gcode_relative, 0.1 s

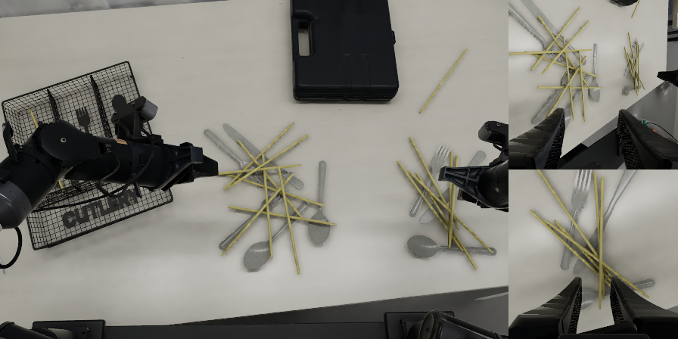R 230 -387 124, 14 -2 -99, -31 -95 -2, 26. L 251 67 206, 16 -70 -70, -9 -71 69, 49. Camera -2 0 849, 37 -3 -93, -3 -100 2

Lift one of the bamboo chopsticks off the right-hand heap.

T1 G91 G1 X2.1 Y-2.1 Z-3.2 A0.6 B2.3 C-0.4 S25.6
T2 G91 G1 X2.7 Y-7.7 Z-1.5 A-0.9 B1.5 C-0.6 S48.0
